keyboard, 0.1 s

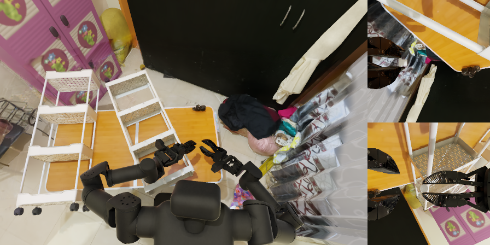R 134 1199 366, -70 32 64, 20 -78 60, 43. L 72 1157 348, 69 55 47, 21 -77 60, 17. Camera 1427, 1 92 39, 100 -1 0

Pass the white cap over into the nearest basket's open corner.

R> d3 s5 i1 q1 z5 L> a11 r4 s9 j1 x13
